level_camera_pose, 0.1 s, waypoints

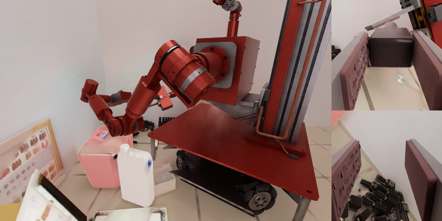R -139 337 1037, -92 27 -30, -40 -66 63, 31. L -196 280 949, 55 26 79, 82 -38 -44, 30. Camera 611, 0 34 94, 100 0 0
R465584509408527470460434563031 L451570487555526579582462456030

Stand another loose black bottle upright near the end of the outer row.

R455604509408536484475476594030 L447569490547545576584451477000
